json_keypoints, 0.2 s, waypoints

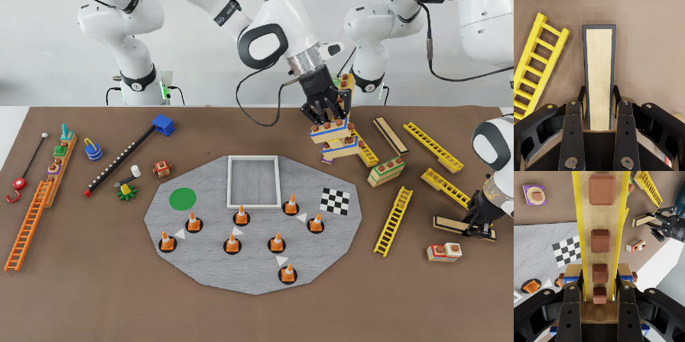R 419 201 202, 46 48 -75, 24 75 62, 32. L 609 566 15, -1 1 -100, 95 -30 -1, 33. Camera 1055 -45 890, -59 4 -81, 3 100 3
{"right": {"points": [364.4, 143.9, 292.5, 413.0, 181.6, 186.2, 425.4, 220.8, 218.7]}, "left": {"points": [610.2, 564.3, 134.6, 634.4, 557.6, 14.3, 583.7, 573.7, 15.0]}}

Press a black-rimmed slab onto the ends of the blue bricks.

{"right": {"points": [364.2, 144.0, 292.5, 416.6, 193.9, 196.2, 421.3, 208.9, 208.6]}, "left": {"points": [608.5, 562.9, 137.0, 633.3, 554.9, 17.0, 582.8, 570.6, 17.1]}}
